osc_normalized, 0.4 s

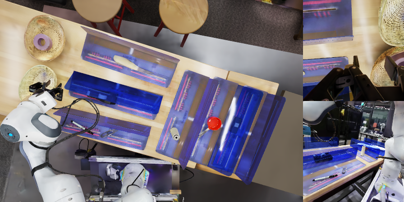R 576 342 159, 40 -2 -92, 33 94 13, 47. Camera 650 -110 1101, -16 0 -99, 0 -100 0

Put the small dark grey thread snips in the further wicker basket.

[-0.242, -0.155, 0.064, -0.007, 0.020, -0.163, -0.06]
